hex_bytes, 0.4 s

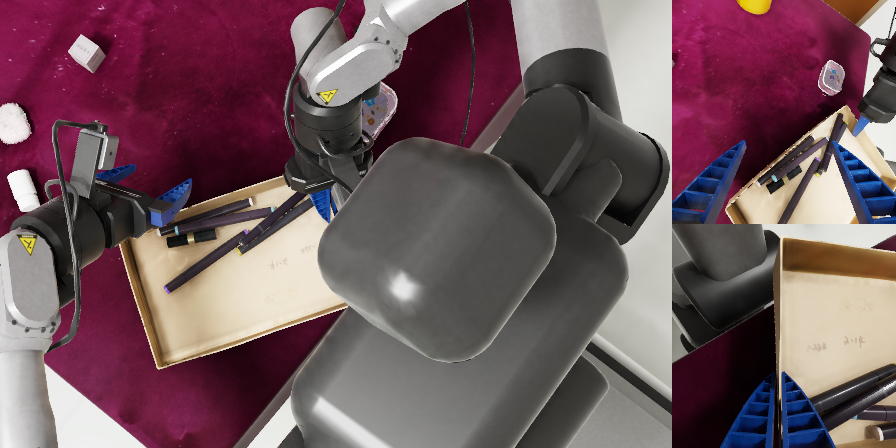R -8 1410 234, 2 83 -55, -93 -18 -31, 6. L -237 1287 256, 48 71 52, 88 -38 -29, 89. Camera 1492, 0 99 15, 100 0 0

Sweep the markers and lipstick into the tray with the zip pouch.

8B49FB8EA71A7AF980FFF8008008008008008001DE
